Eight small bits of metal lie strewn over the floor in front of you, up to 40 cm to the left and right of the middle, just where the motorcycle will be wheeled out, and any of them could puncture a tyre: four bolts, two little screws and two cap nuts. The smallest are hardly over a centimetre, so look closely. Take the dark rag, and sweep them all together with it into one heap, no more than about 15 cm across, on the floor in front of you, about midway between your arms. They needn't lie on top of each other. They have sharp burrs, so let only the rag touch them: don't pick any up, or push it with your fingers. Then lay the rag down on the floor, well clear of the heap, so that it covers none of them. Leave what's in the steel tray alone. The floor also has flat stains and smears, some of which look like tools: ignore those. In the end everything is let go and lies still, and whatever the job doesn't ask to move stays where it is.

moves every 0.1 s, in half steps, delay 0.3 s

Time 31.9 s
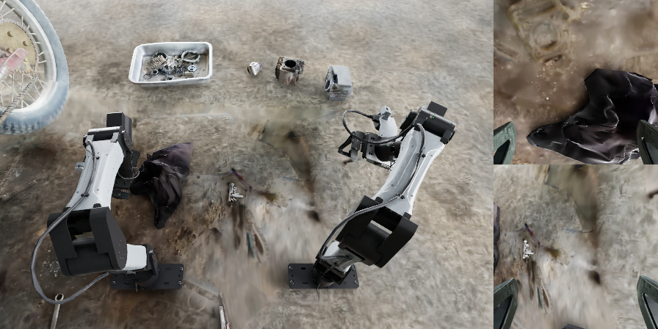C557 R577667367463581544591541500098 L413695360472595511507491599097

L499470515512496504500
L498476511510496503500
L497484505507496502500
L496492501
L497496499
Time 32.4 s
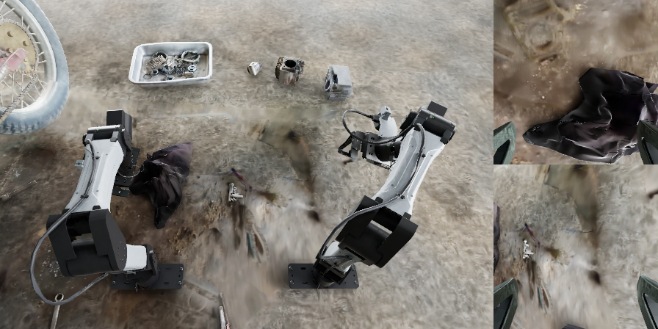C557 R577667367463581544591541500098 L413692361471595515506487599097

hold
hold
hold
hold
hold
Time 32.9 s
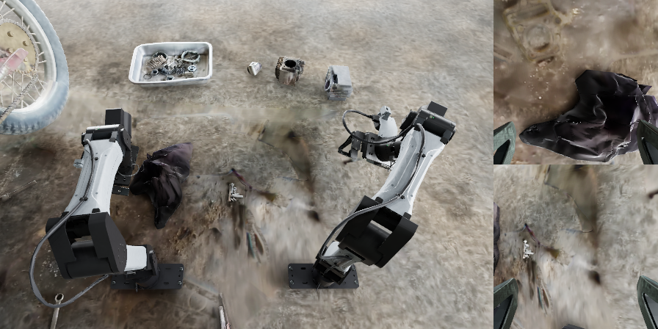C557 R577667367463581544591541500098 L413691362470594516505485599097

hold
hold
hold
hold
hold
